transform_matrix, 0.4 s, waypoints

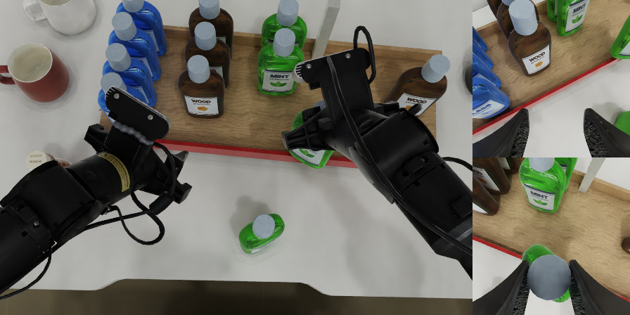R 350 -92 237, 48 17 -86, 37 -93 1, 32. L 286 117 232, 52 -29 -80, -49 -87 1, 47. Camera 101 5 864, 28 2 -96, 9 -100 0
right matrix: 0.800 0.365 0.477 0.350 0.322 -0.931 0.173 -0.092 0.507 0.015 -0.862 0.237; gripper: 0.032
left matrix: 0.704 -0.485 0.518 0.286 -0.387 -0.874 -0.293 0.117 0.595 0.006 -0.804 0.232; gripper: 0.047

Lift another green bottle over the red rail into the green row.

right matrix: 0.593 0.696 0.405 0.414 0.580 -0.718 0.385 -0.034 0.559 0.007 -0.829 0.234; gripper: 0.017
left matrix: 0.619 -0.610 0.495 0.200 -0.476 -0.793 -0.381 0.017 0.625 0.001 -0.781 0.206; gripper: 0.060
